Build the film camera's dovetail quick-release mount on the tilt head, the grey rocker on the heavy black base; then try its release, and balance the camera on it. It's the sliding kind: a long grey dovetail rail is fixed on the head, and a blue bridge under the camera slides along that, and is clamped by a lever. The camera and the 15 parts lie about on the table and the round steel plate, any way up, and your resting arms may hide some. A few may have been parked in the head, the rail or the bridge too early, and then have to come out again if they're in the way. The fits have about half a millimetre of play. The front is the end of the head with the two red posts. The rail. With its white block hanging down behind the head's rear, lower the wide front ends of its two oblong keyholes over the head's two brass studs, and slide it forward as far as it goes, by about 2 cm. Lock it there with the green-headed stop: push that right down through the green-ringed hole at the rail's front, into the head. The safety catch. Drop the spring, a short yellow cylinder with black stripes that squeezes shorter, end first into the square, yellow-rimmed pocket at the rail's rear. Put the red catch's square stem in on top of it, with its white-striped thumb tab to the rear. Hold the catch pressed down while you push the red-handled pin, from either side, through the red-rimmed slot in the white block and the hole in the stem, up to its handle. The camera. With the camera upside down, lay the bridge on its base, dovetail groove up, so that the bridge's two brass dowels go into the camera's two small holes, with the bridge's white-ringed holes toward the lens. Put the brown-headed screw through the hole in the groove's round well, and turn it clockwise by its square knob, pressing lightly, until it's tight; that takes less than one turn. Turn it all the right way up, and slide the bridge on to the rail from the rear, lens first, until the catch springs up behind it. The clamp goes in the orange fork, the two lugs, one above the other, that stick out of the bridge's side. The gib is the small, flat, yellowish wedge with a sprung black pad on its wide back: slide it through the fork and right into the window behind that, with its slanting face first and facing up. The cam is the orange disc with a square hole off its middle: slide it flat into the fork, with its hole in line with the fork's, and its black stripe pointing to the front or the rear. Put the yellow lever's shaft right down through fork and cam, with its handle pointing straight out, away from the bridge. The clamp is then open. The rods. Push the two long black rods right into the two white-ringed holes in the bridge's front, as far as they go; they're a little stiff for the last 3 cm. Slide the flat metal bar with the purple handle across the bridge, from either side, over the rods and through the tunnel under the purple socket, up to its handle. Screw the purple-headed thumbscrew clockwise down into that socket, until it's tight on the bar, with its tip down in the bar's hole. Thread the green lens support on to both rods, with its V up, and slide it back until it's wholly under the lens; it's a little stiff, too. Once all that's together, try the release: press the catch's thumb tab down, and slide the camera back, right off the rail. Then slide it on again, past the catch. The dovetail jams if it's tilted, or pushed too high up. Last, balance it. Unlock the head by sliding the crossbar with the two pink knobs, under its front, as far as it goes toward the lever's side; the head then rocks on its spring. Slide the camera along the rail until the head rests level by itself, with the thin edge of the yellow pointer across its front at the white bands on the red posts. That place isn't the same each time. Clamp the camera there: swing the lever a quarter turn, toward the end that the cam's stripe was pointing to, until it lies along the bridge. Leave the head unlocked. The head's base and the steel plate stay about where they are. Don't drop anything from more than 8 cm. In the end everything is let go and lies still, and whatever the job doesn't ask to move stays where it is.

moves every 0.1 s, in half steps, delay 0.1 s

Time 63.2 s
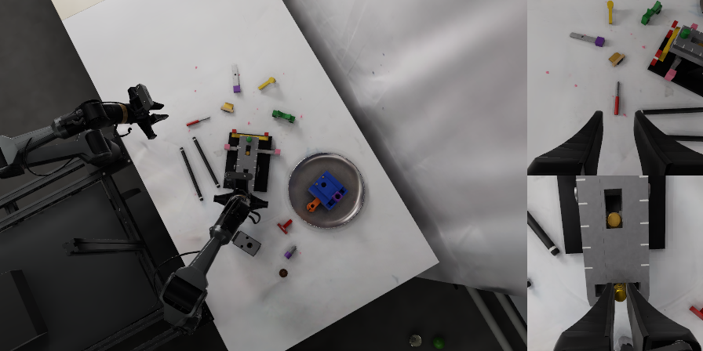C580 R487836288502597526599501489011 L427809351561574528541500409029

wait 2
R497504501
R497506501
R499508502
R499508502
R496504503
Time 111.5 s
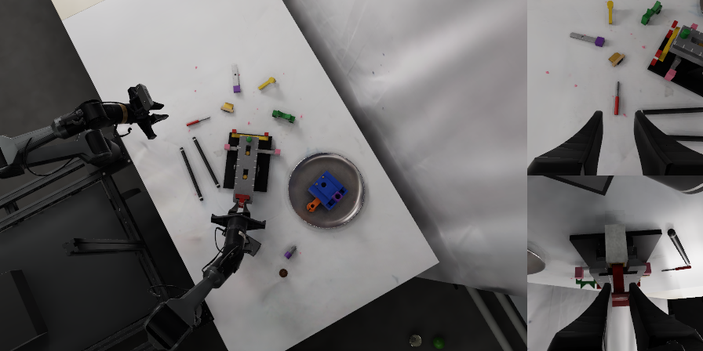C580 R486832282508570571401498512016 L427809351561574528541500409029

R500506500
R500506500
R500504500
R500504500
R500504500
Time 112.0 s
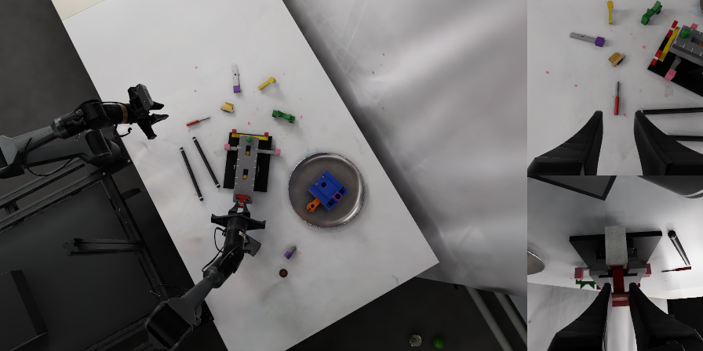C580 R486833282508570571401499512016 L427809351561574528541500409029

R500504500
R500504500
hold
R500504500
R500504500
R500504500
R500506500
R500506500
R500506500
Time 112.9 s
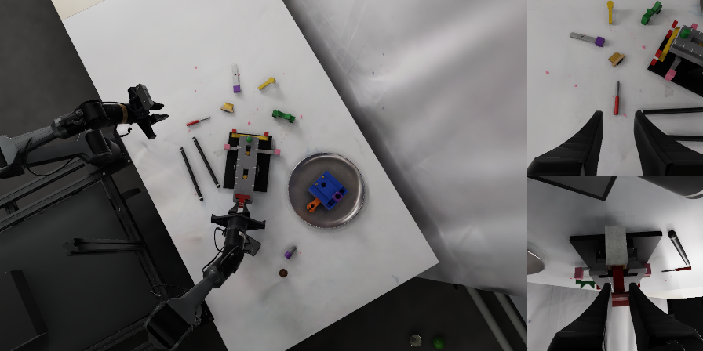C580 R486833282508570571401499512016 L427809351561574528541500409029

R500506500
R500506500
R500506500
R500504500
R500506500
R500506500
R500502500
R500500500
R500498500
R500496500
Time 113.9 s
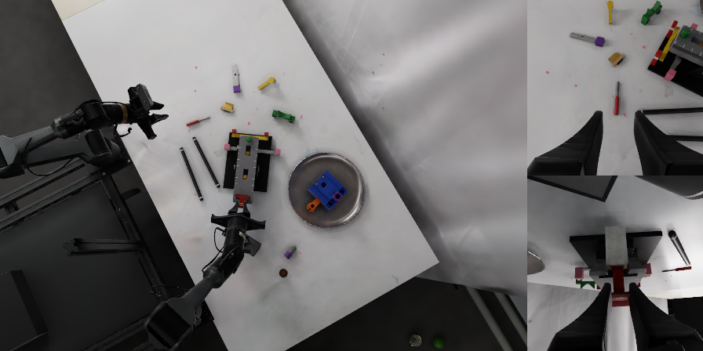C580 R486833282508570571401499512016 L427809351561574528541500409029

R501492503
R501490503498500499490
R501490503
R501492503
R501492503
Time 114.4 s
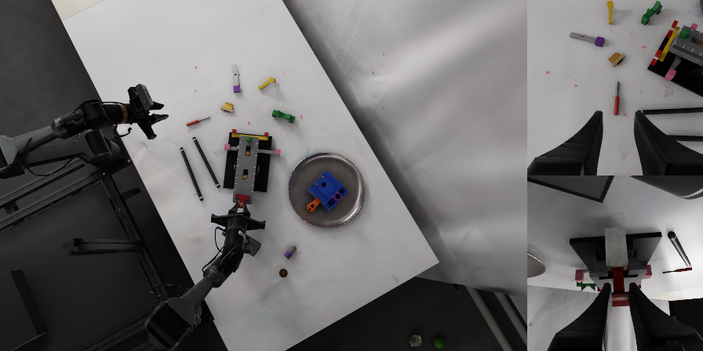C580 R486833282508571570401498513016 L427809351561574528541500409029

R501492503
R501492503
R502492501
R502492501
R501492503
R501492503
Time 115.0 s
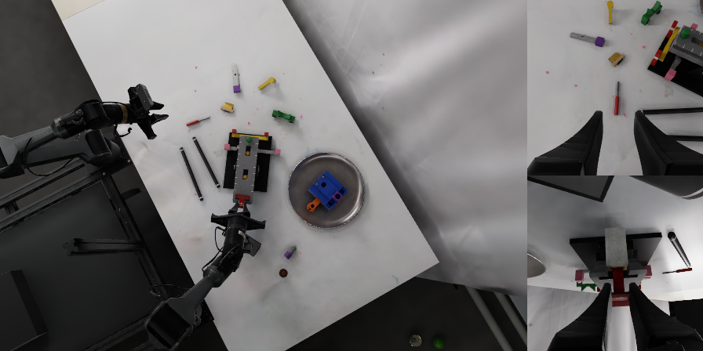C580 R486833282508571570401498513016 L427809351561574528541500409029

R502492501
R502492501
R501492503
R501492503
R502492501
R501492503
R501492503
R502492501
R502492501
R501492503
R501492503
R501492503
R501492503
R501492503
R502492501
R502492501
R500492500
R499494502
R501494503
R500494500
R500494500
R502494501
R502494501
R500494500
R502494501
R501494503
R500494500
R502494501
R502496501
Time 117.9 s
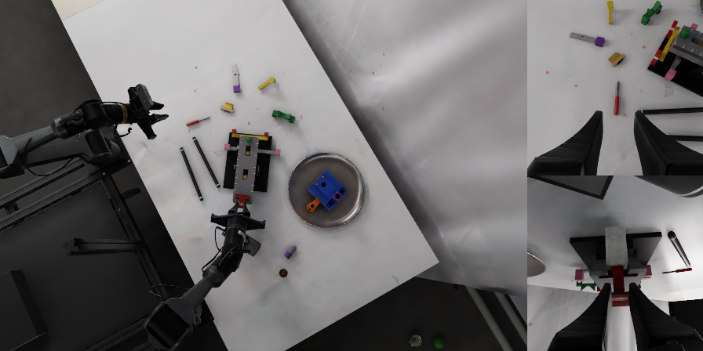C580 R486833282508571570401499513016 L427809351561574528541500409029

R502496501
R500496500
R500496500
R500496500
R500496500
R500496500
R502494501
R500496500
R500496500
R500496500
R500496500
R502496501
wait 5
R499498502
R499502502
hold
R500506500
R500508500
R498510499
R498512499
R500512500
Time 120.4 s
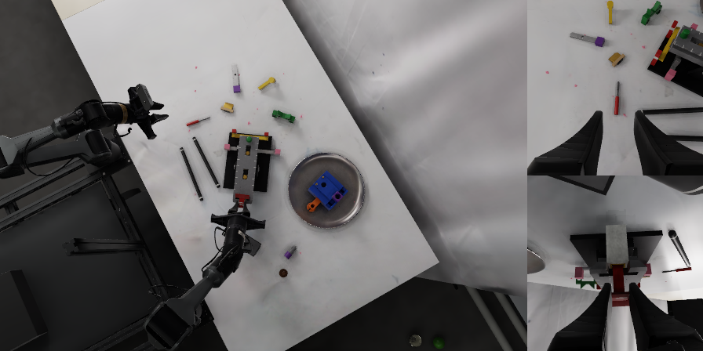C580 R486832282508570570401500512016 L427809351561574528541500409029

R501512498
R501512498
R500512500
R500512500
R500512500
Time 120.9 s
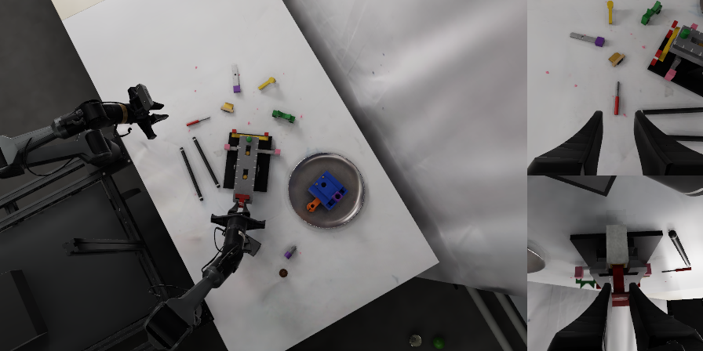C580 R486832282508570571401500512016 L427809351561574528541500409029

R500512500
R500512500
R500512500
R500512500
R500512500
R501512498
R501512498
R501510498
R500510500
R497500501
R497488501500500500490
R500478500
R500468500
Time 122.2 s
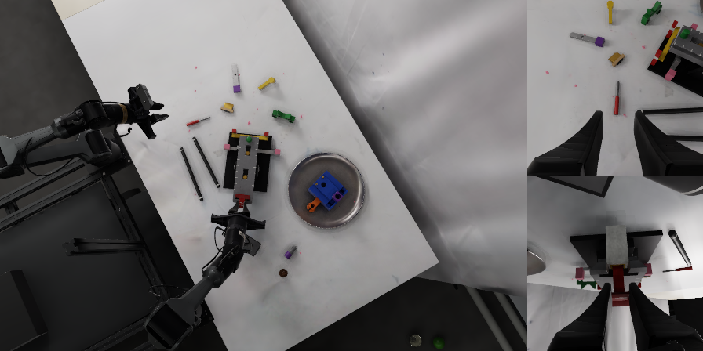C580 R486832282508570571401499513016 L427809351561574528541500409029

R497474501
R497484501
R496492500
R496494500
R496494500
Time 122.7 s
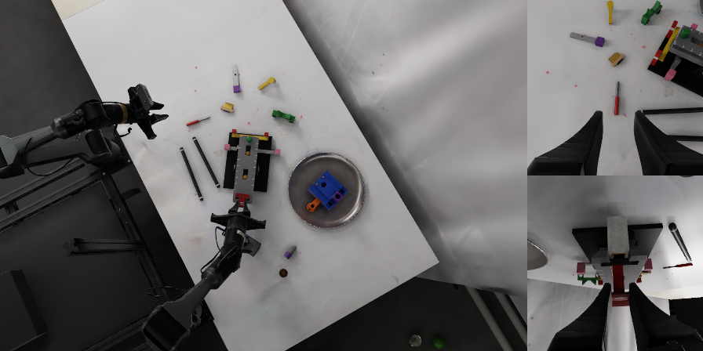C580 R487829282509570570401500513016 L427809351561574528541500409029

R496496500
R497496501
R497496501
R497496501
R497496501
R497496501
R497496501
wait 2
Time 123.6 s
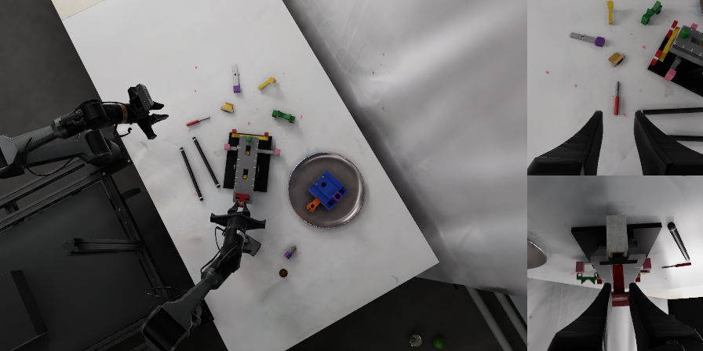C580 R486829282509570571401500512016 L427809351561574528541500409029

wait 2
R500502500
R500504500
R500506500
R500508500
R500510500
R499512497500498500490
R499516497
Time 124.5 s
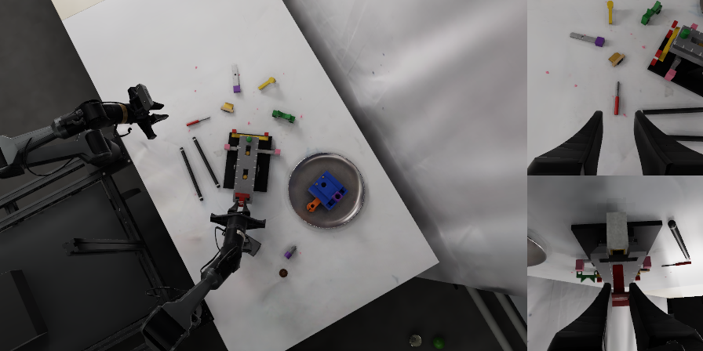C580 R486828282509569571401501512016 L427809351561574528541500409029

R498520495
R498522495
R498524495
R498522495
R498520495
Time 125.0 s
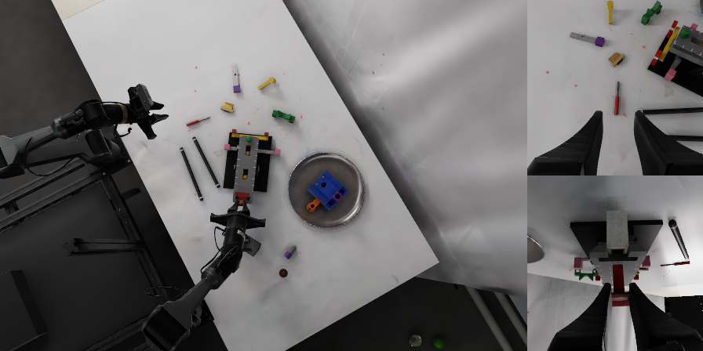C580 R486828283508569572401502510016 L427809351561574528541500409029

R499518493
R499518493
R499518493
R499518493
R499518493
R498516495
R500510496
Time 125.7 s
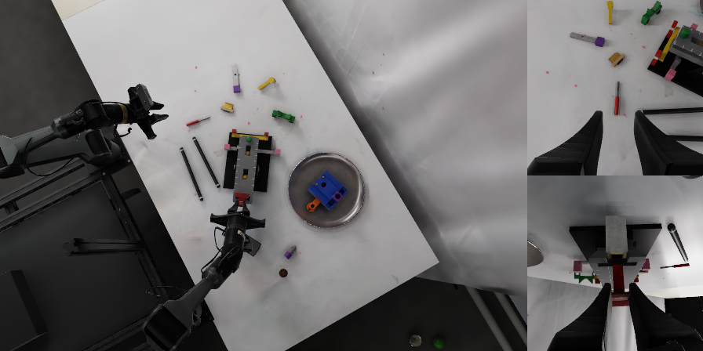C580 R486830283508569572401501510016 L427809351561574528541500409029

R499506497
R499506497
R499506497
R499506497
R499506497
R500506496
R499506497
R499506497
R501506498
R499506497
R499506497
R501506498
R502506497
R499506497
R499506497
R499506497
R501502498
R502500497
R502498497
R502494497
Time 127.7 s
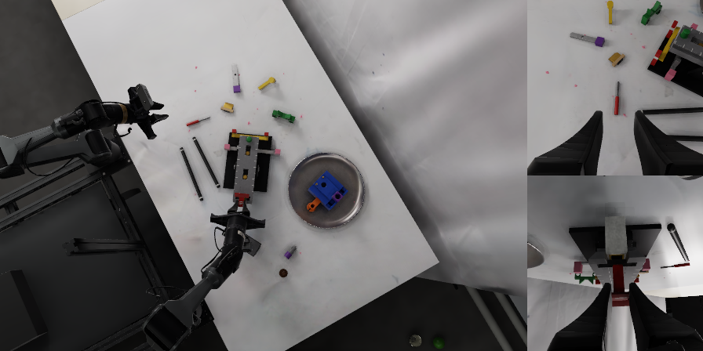C580 R486830282508569572401500511016 L427809351561574528541500409029

R501494498
R501496498
R501496498
R501496498
R501496498
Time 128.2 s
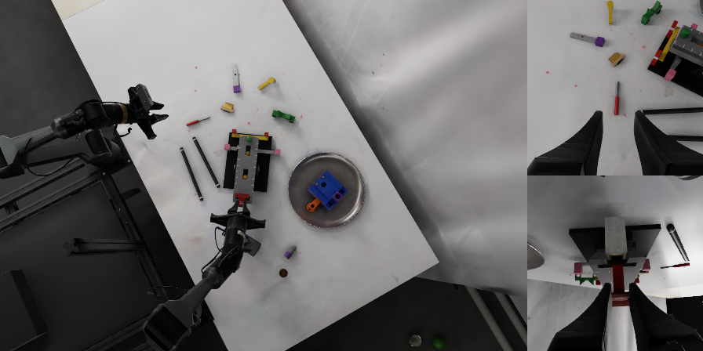C580 R486830282508570571401499511016 L427809351561574528541500409029

R501496498
R501496498
R503496499
R502494501
R501494503
R501494503
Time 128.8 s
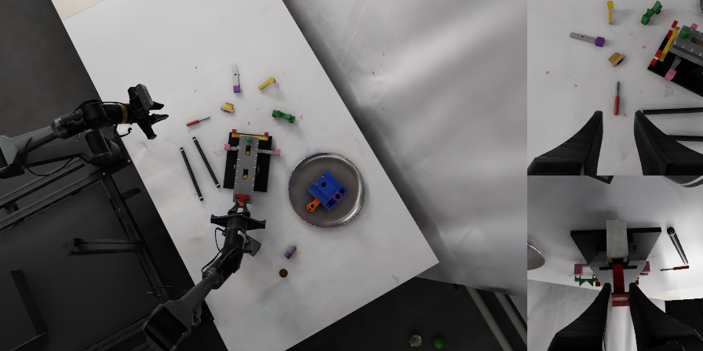C580 R486830282508570571401500510016 L427809351561574528541500409029

R501494503
R501494503
R501494503
R501494503
R501494503
R501494503
R501494503
R501494503
R498494503
R500494504
R499494502
R499494502
R501496503
R501496503
R499496502
R500494504
R499494506
R500494504
R500494504
R500492504
R499492506
R499494506
